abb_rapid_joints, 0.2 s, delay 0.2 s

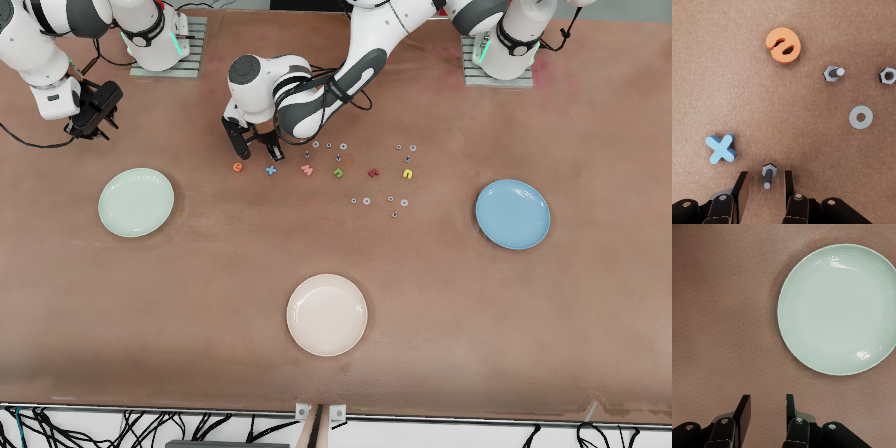R joints 6 -23 -7 -160 -5 139 -59, 361 -530 174, 0 1 -100, 88 -47 0, 32. L joints -51 60 -19 -67 20 121 -11, 332 -149 18, 0 2 -100, -89 -46 -1, 32. Camera 870 25 1033, -31 0 -95, -2 100 1
T_ROB_R: MoveAbsJ [6.0,-23.2,-7.2,-160.5,-4.6,138.6,-59.4], vmax, fine, tool0;
T_ROB_R: g_MoveTo 32.3;
T_ROB_L: MoveAbsJ [-51.2,60.0,-18.6,-66.7,19.9,121.4,-10.8], vmax, fine, tool0;
T_ROB_L: g_MoveTo 32.5;

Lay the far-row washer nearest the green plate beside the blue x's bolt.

T_ROB_R: g_MoveTo 31.9;
T_ROB_L: MoveAbsJ [-45.6,49.9,-20.0,-79.0,18.9,124.0,-8.7], vmax, fine, tool0;
T_ROB_L: g_MoveTo 32.1;
